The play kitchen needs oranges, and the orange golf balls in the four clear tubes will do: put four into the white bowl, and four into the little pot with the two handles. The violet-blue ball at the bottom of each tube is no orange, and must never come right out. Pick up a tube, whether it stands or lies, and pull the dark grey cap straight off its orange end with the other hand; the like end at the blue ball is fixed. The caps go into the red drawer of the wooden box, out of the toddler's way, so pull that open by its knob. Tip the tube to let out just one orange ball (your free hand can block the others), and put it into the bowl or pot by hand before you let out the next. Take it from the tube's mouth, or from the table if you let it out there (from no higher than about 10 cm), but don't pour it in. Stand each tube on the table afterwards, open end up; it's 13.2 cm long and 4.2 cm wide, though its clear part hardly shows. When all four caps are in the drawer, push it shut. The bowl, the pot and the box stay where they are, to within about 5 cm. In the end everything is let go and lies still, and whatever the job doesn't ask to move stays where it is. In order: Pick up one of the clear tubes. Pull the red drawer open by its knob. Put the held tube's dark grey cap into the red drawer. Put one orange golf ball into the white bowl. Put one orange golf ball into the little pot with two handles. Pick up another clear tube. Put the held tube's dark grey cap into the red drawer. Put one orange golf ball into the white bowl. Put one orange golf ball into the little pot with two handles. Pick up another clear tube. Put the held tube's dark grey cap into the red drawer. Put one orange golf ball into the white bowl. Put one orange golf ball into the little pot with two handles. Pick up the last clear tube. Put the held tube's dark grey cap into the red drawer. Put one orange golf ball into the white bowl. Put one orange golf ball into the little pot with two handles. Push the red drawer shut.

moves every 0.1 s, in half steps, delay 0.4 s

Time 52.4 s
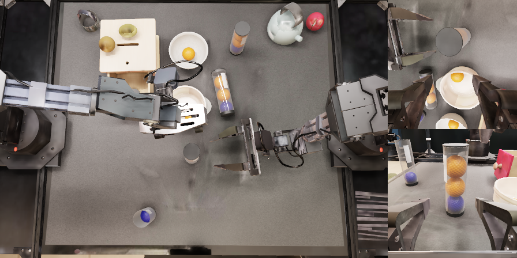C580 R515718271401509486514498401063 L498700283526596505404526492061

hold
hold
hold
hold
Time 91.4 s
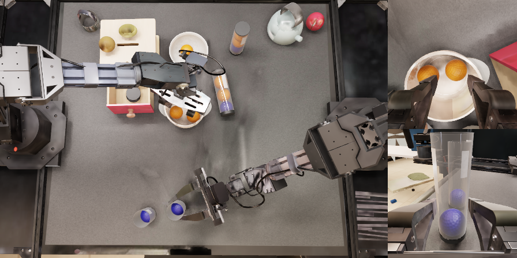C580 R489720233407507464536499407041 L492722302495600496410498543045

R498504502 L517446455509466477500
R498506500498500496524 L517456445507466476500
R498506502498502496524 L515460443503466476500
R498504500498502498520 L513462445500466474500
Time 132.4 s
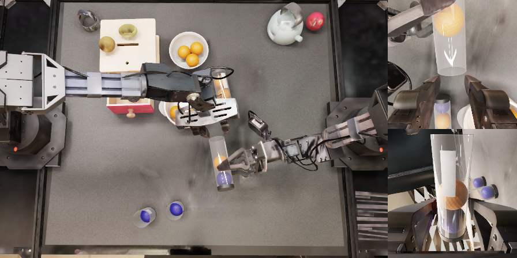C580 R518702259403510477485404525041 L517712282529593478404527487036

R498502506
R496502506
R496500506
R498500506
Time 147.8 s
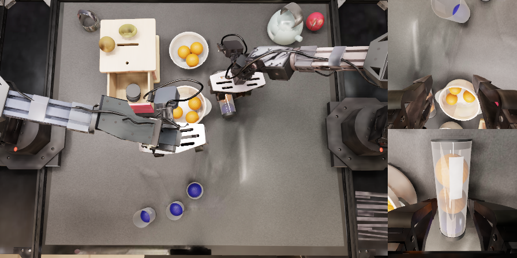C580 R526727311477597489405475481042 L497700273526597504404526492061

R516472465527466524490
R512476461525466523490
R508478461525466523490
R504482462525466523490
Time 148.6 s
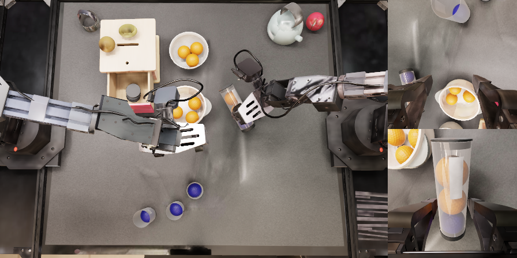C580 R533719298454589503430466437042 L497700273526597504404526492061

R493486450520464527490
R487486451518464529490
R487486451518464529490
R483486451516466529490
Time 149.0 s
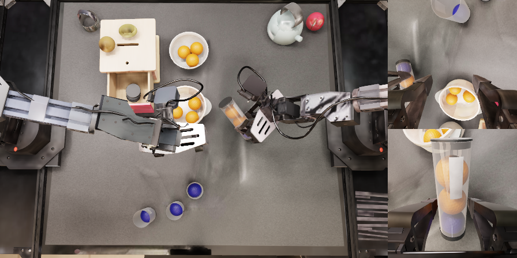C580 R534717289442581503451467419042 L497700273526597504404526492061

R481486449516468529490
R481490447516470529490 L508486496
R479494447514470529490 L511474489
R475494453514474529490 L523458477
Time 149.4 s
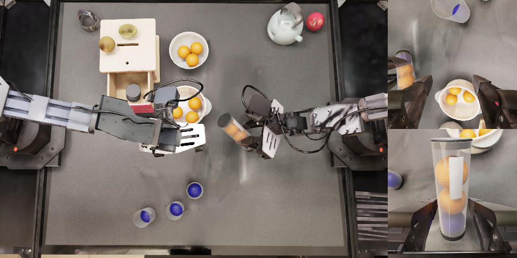C580 R532715280429570496476471407042 L497700273526597504404526492061

R476494461514478527490 L532452462
R478494467511482523490 L534458460
R478496471509484519490 L536472460
R479496477507488518490 L536484464
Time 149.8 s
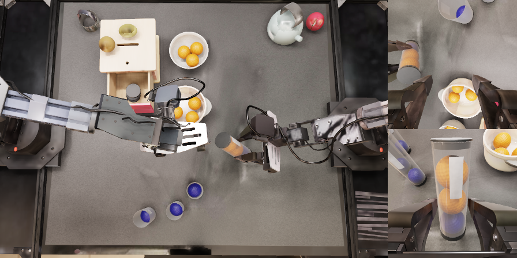C580 R529713271419558487500478403042 L500695272527596504404527492061

R481496479507490516490 L532492466
R479492481507492516490 L526496468
R481492485505492514490 L523498475
R481492491503496510490 L515502483
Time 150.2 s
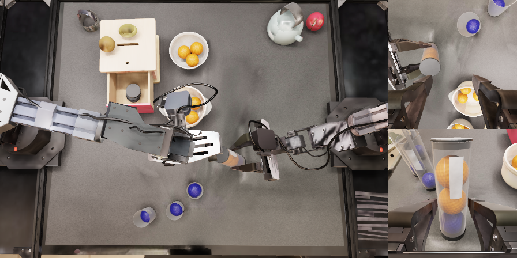C580 R526713265415549482512485402042 L506687265527596504404527493061

R480490493503496510490 L513506489
R477490491505496512490 L511512489
R477490491503496514490 L509514489
R479490491503496512490 L510514491
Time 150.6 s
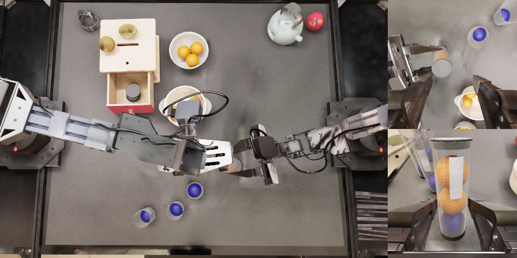C580 R525713262413544479518489402042 L510685261526596504404527493061

R480490493503498510490 L508514492
R479490491503498510490 L508514492
R481490491503498510490 L508514492
R484492495500498508490 L508510494
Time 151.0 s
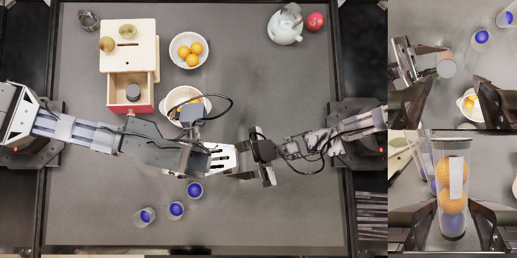C580 R523713261412541477522492403042 L512686260526596504404527493061

R486494499500500506490 L504510494
R488492503 L500508494
R488492503 L500506496
R488492503 L500506496
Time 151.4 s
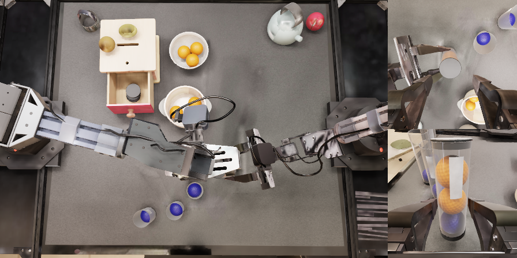C580 R522712259411538476524495403042 L513687259526596504404527493061

R488492503 L500508496
R492496504 L500506496
R494498504 L502504498
R496498502
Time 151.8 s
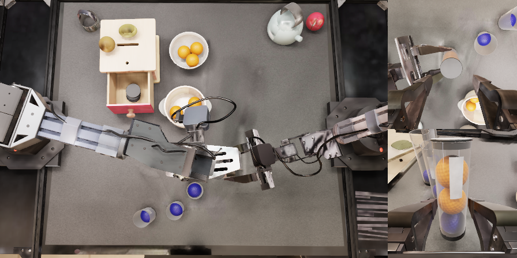C580 R521712259410537476524495403042 L513687259526596504404526493061

hold
hold
hold
hold
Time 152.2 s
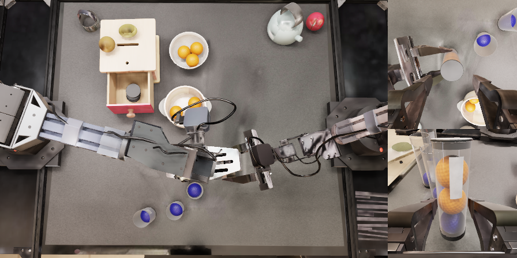C580 R520711259410536476524495403042 L513688258526597504404526492061

L502510500
L504518502502498498500
L504532502
L504542500
L502542502
L502540502500500500500
L498528502
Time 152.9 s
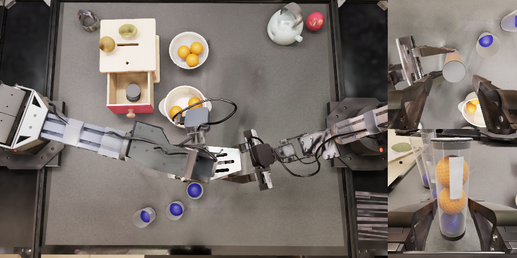C580 R520711259410536476524495403042 L515689258527596505404528491061

L496516502
L494510502
L496508504
L496506504
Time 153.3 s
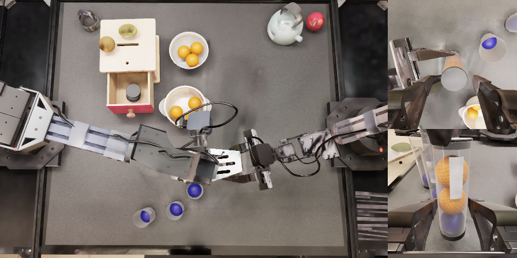C580 R520711259410536476524495403042 L516694258528596505405529491061

L494508504
L496506504502500502460
L496504502502500502460
L498502500500500500460
L500502502500500500460
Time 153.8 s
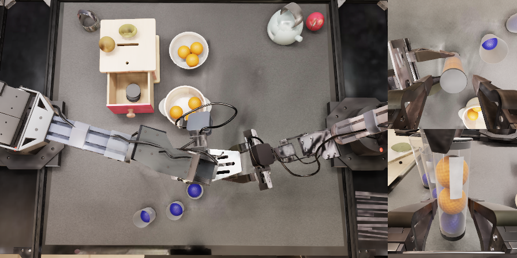C580 R520711259410536476524495403042 L516695258528596505404528491061

L498500500500500500460
L498502500500500502460
L498488500
L496480498
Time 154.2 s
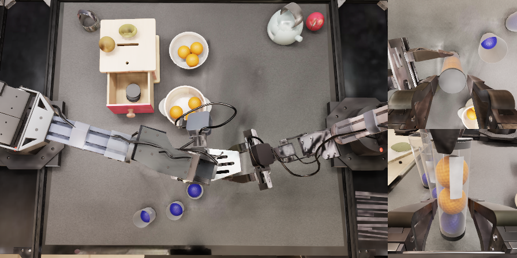C580 R520712259410536476524495403042 L515696258528596505404528492045

L494470496
L496458496
R504504500 L480444505500502498490
R508508498 L467432514502504498490
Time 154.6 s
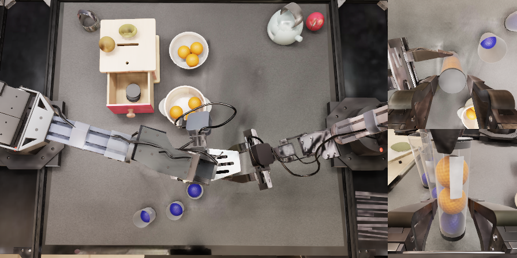C580 R520711259410536476524495403042 L515696258527596506404527492045

R508510498 L452436533502508498490
R506508498 L443462547504510502490
R504504498 L442482562504508506490
R504506498 L463486548
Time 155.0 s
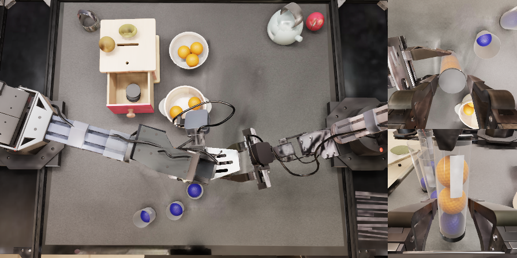C580 R519710260409535477523495403042 L512690259525597507404525492045

L461492546504502502490
L453500549504504504490
L446502561504506506490
L463500548504502504490
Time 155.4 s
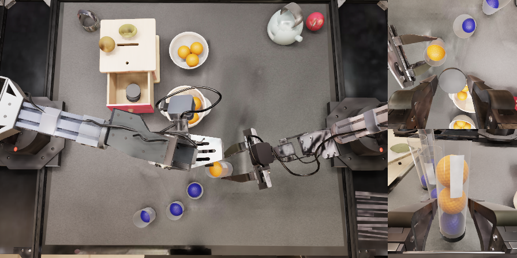C580 R520711259410536476524495403042 L502686267522597508403522497045

R500500502490502499490 L463502550504502504490
R500498502482504499490 L455506551504504504490
R498498504476506499490 L448510561504502506490
R498500508484506499490 L465506548
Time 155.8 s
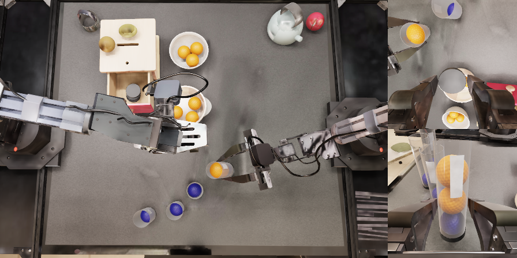C580 R520711259410536476524495403042 L494688276518598510402519499045

R497498510482508499490 L465508548502500504490
R499500510476508497490 L457514553502502506490
R498500508472508498490 L449516561502500508490
R497498510482506499490 L465510546
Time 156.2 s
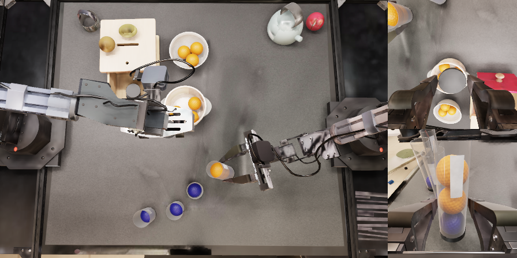C580 R520711258410534474523485404042 L487689283515598511401515501045

R498498508482506499490 L465512544502498504490
R499500510476508497490 L457520549502500506490
R499498510472510498490 L449524561502498508490
R499500512482508499490 L465518548502496506490
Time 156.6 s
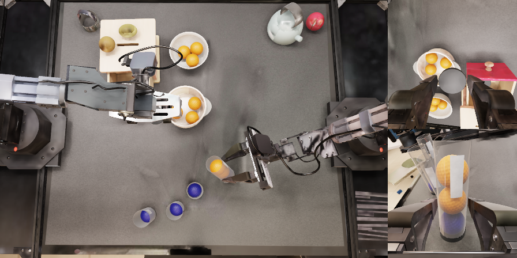C580 R520711258409531472518471406042 L478692292511599513401511501045

R499500510482506499490 L465518546500496506490
R499500510478506499490 L459526549500498506490
R499498510472508498490 L451532559500494508490
R499500510482508499490 L464522542500494506490
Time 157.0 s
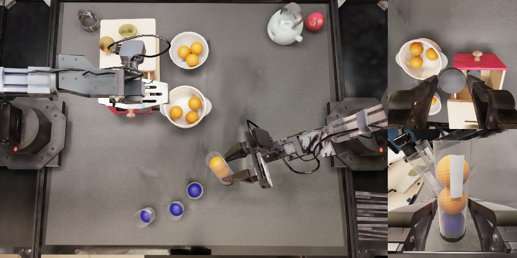C580 R520711258408528472514457411042 L471695301507599514400507500044

R498500508480508499490 L470534538500496506490
R498500508472508498490 L470550536498498506490
R498498508472508498490 L470552538500498506490
R501498510468510498490 L483560525
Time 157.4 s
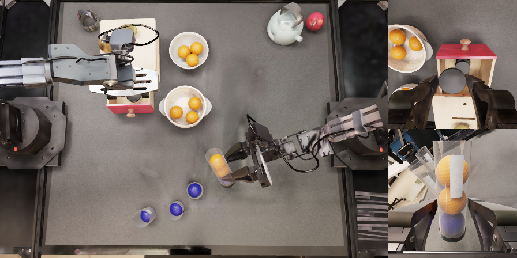C580 R520711259408525471511445417042 L463700308502599514400503497045

R501500512464512496490 L493572510
R499498510460512496490 L498568504
R498498508458512496490 L498556504
R500500508458512498490 L496546504
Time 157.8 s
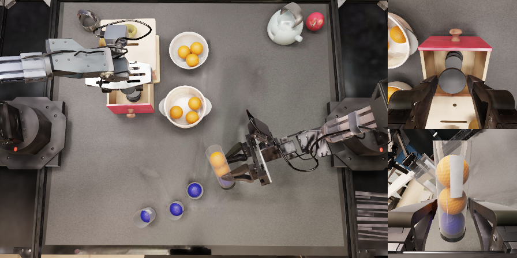C580 R520711259407522471506431428042 L459707313500599514400501496045

R498498508458512498490 L496540504
R500498506458510496490 L496528504
R502498502458510496490 L498518504
R502498500460510498490 L498510504
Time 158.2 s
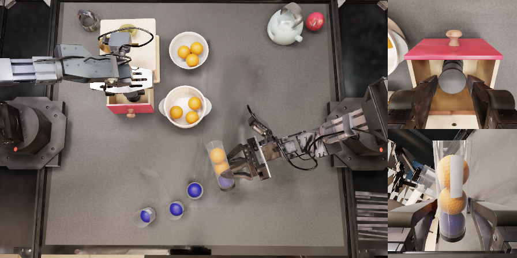C580 R520711260405516473499414449042 L459717313500599514400500498044

R502498500462510498490 L496508502
R502498500476506499490 L496508504498498502514
R502498502492502500490 L498506504498498502506
L498506504
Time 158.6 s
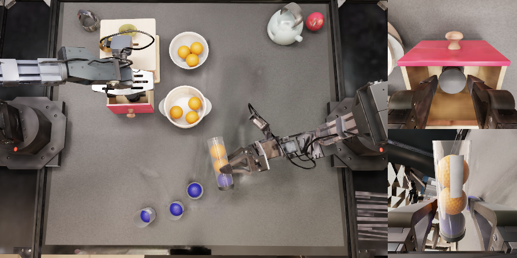C580 R520710261404512476495404472042 L459719313500599514400500498044

hold
hold
hold
hold
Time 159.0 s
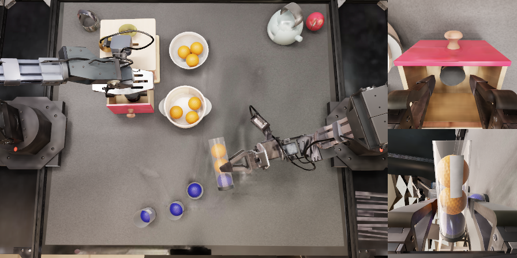C580 R520710261403509478494401486042 L459720314499599514400500497050

L500490500
L502480500
L502466502
L506452502
L506448502
L508450502
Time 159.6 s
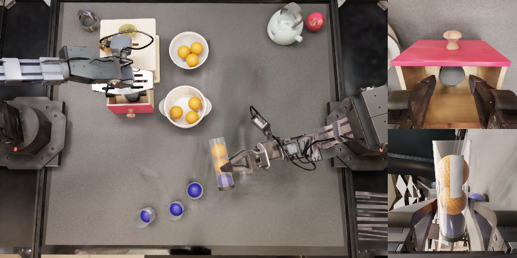C580 R520711261403509478494401486042 L458720314498599513400498496050

L506456500
L506464500
L506468500
L506474500
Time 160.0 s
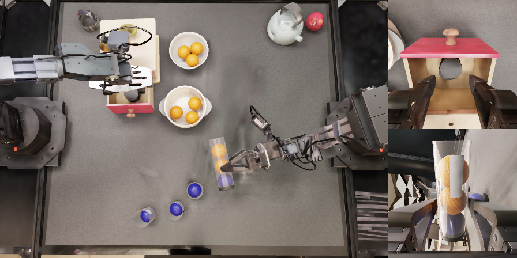C580 R520711261403509478494401485042 L458713314497599513400498496050

L506476500502502498486
L508478500502502498486
L508476500502502496492
L506478500
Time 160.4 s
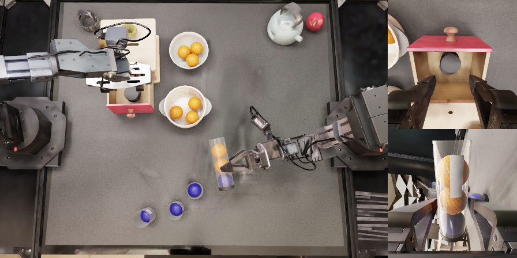C580 R520711261403509478494401485042 L458709314497599513400498496050

L506478500
L508482498
L508484498
L508488500
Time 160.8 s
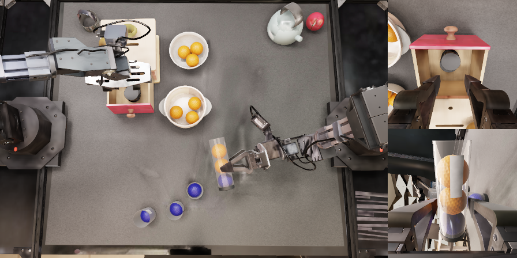C580 R520711261403509478494401485042 L458707314497599513400498496037

L508488500
L506488500
L508488498
L506492498
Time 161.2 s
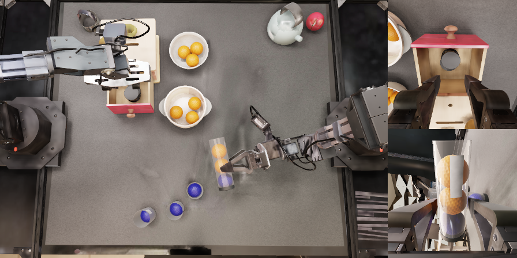C580 R520711261403509478494401485042 L458706314497599513400498496037

L504494498
hold
hold
hold
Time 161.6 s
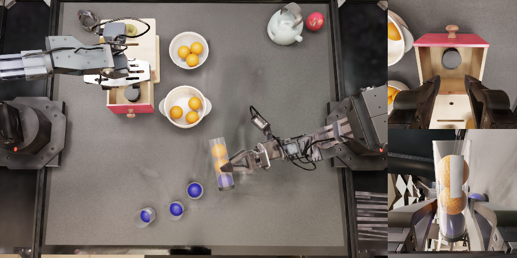C580 R520711261403509478494401485042 L458705314499599514400499496037

hold
L518496493498500498500
L533492486496498494500
L555496477491498490500
L570504472487496489500
L576504471485494487500
